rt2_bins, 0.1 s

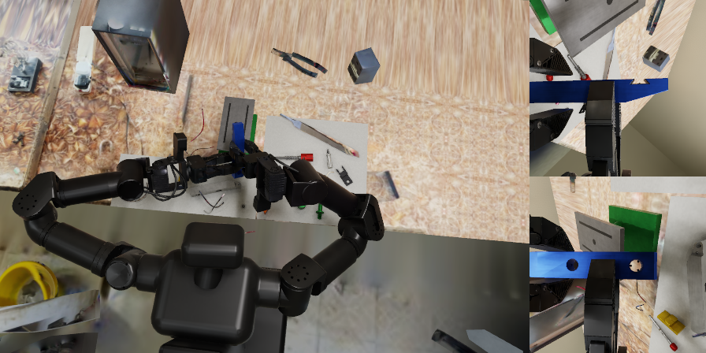R 422 -9 226, 63 52 -58, -41 85 32, 32. L 382 -7 183, 41 -85 -33, -63 -53 56, 43. Camera -20 -146 1445, 28 3 -96, 13 -99 0

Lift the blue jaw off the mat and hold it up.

0 128 128 128 128 128 128 255 128 128 127 128 128 128 147
